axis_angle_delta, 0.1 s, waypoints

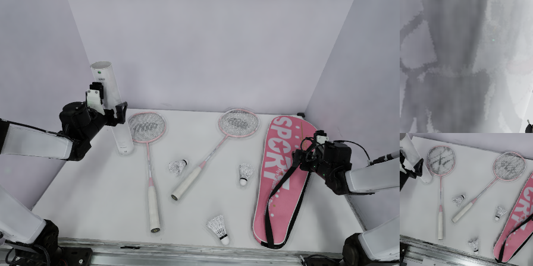R 375 -399 94, 87 -5 -48, 9 99 5, 93. L 451 338 247, 99 -14 -2, -14 -99 0, 93. Camera -174 7 670, 75 1 -66, 3 -100 2

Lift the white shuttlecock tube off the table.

right position: 2.9 5.4 7.4; rotation: 0.02 -0.59 0.81 9.9
left position: 0.2 0.0 -0.1; rotation: -0.49 -0.38 -0.79 0.3; gripper: 8.7
